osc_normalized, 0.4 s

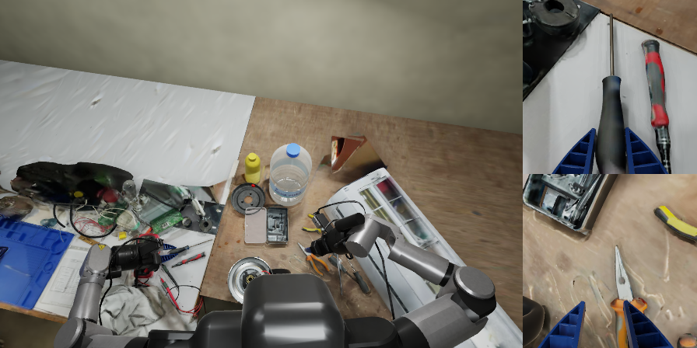R 318 -169 89, 13 42 -90, 40 -85 -34, 32. L 336 362 30, 25 -69 -68, -94 -34 0, 23. Camera 50 13 1150, 49 -1 -87, -3 -100 -1

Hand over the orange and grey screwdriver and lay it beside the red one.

[-0.010, -0.069, -0.031, -0.007, -0.081, 0.125, 0.37, 0.000, 0.004, -0.043, 0.000, 0.000, 0.000, 1.00]
